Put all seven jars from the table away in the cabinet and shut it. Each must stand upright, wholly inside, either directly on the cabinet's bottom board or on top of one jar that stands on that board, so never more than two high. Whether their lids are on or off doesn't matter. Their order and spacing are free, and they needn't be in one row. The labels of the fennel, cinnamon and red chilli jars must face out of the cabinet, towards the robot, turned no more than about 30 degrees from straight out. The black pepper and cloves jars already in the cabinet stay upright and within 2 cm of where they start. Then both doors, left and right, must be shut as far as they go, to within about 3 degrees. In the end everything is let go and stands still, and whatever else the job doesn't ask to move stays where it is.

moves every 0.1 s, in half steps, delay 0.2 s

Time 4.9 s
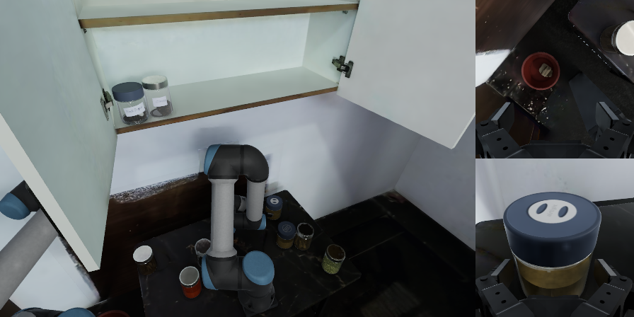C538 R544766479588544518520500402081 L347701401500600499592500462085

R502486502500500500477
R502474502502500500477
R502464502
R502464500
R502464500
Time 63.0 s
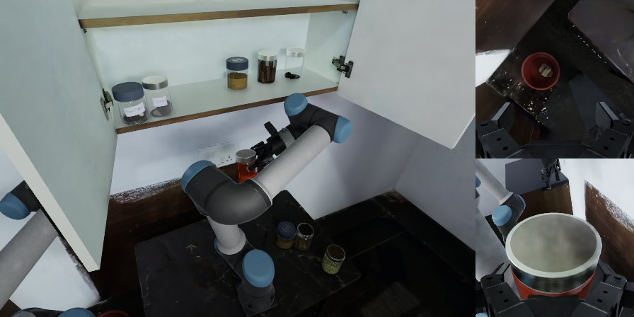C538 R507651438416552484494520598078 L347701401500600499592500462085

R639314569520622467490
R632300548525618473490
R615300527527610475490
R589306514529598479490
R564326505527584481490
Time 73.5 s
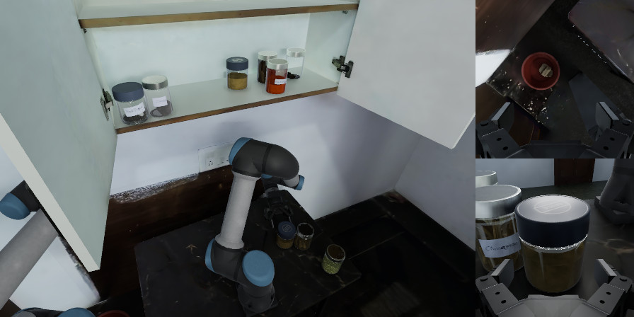C538 R555764446518534408402500480085 L347701401500600499592500462085

R507506480
R505502482
R505498482
R505498482
R505498486
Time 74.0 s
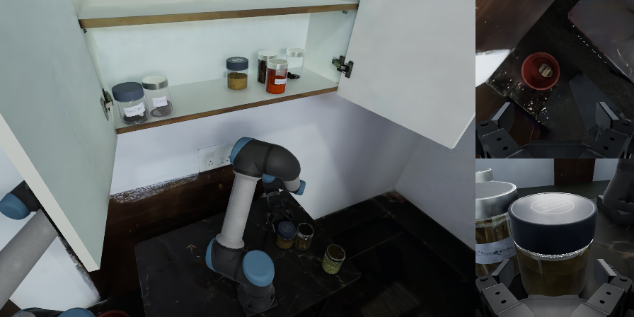C538 R556767440518534408402500480085 L347701401500600499592500462085

R504494494500500500470
R502492496500500500470
R502492500500500500470
R502496500500500500475
R502486500500500500475
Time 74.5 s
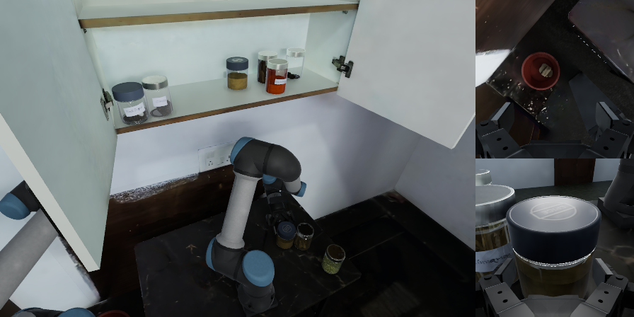C538 R556766439518534408402500480080 L347701401500600499592500462085

R502474500500500500475
R502464500
R502462502
R502462502
R502462502
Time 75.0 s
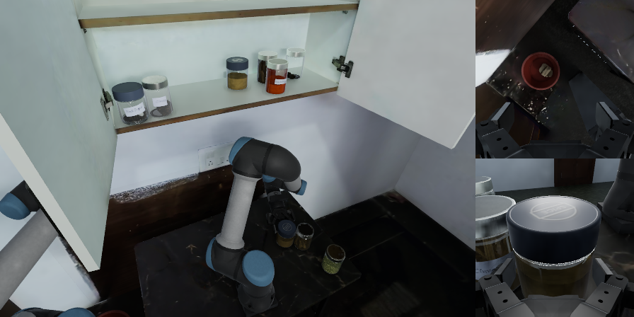C538 R556762438518534408402500480080 L347701401500600499592500462085

R502464502
R502474502
R502486502
R502496502
hold
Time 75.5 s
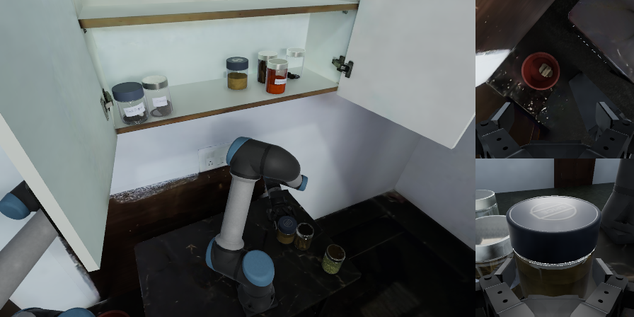C538 R556755438518534408402500480080 L347701401500600499592500462085

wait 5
R498490502502504500490
R494468508504518500490
R487430517508538500490
R479390527510558500490
R468352535512572501490
R460320540512582501490
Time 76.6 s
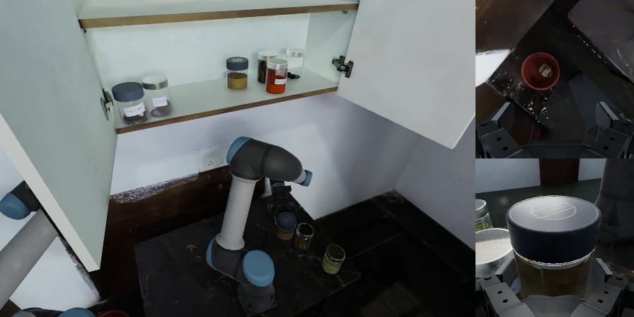C538 R555747441505537407400500495080 L347701401500600499592500462085

R454294544512590501490
R450278544510592500490
R448274542508588502490
R448286538506582502490
R452312534506570504490
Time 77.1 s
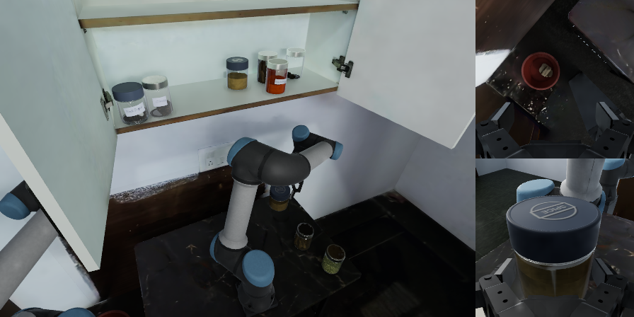C538 R546704450448544427418497557080 L347701401500600499592500462085

R463354524504556504490
R475406515502534502490
R490460508500516500490
R496490504
hold
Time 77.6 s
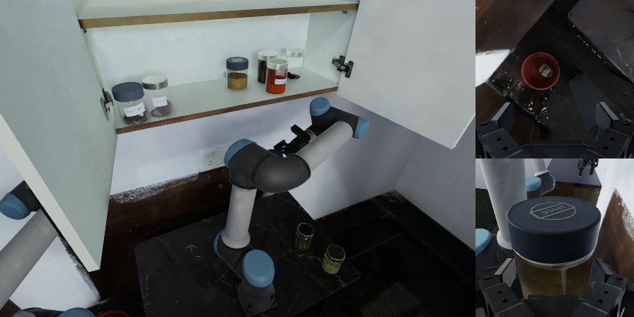C538 R537669455421544458451493587080 L347701401500600499592500462085

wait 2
R504486502500506500490
R514446503500524496490
R528386499498550492490
R534328494499574488490
R529286485497594488490
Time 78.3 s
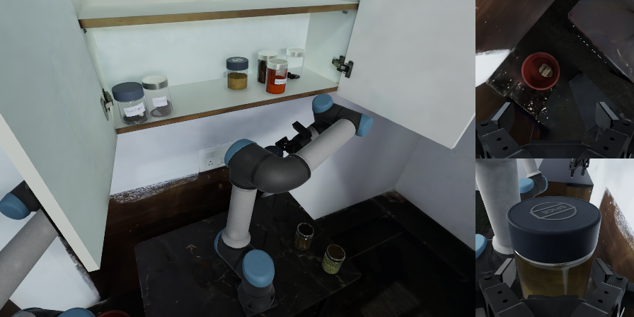C538 R538663456418546466459494591080 L347701401500600499592500462085

R513264479499606488490
R493258474498614492490
R469268477500616496490
R451292488504612500490
R438328501506602502490
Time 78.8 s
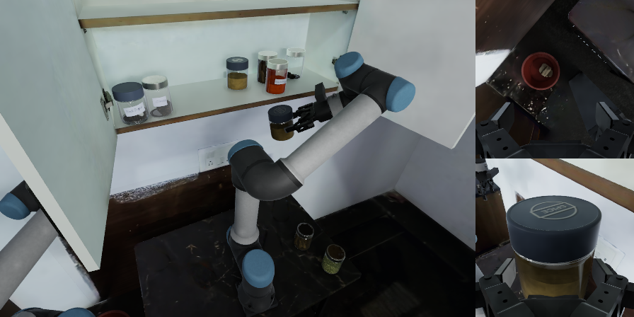C538 R542614452420552530534496594080 L347701401500600499592500462085

R439368513508586502490
R447410520506566502490
R467448516506542502490
R486478509502518500490
R498494502
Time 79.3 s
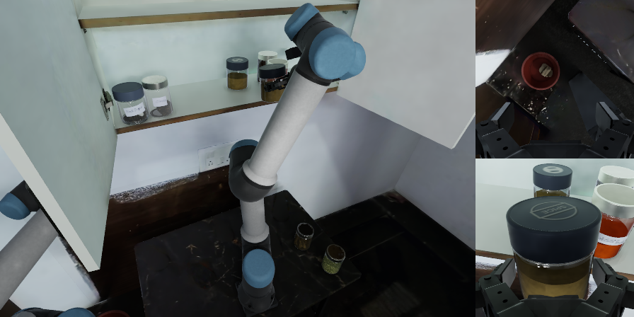C538 R529581453458549576586494551080 L347701401500600499592500462085

hold
hold
hold
hold
R498502504502498502490
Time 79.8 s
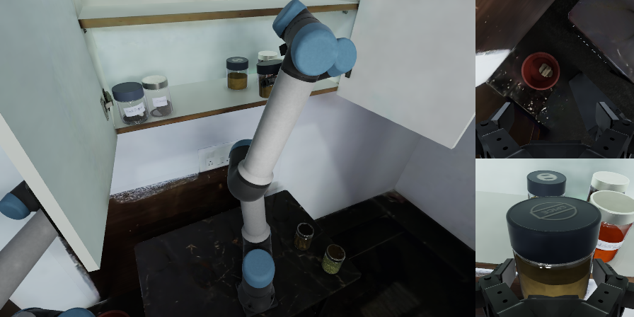C538 R528580454462549579588494546080 L347701401500600499592500462085

R485504513504492504490
R465508528506484506490
R442512541506474506490
R422518550508468508490
R403524553507464512490
R392528549507466514490
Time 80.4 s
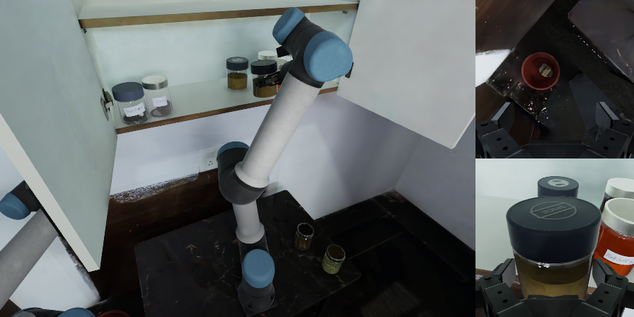C538 R522581459452544575583495556080 L347701401500600499592500462085

R390528541505468514490
R403524527506474510490
R433518515504482508490
R468508504502492504490
R492502502
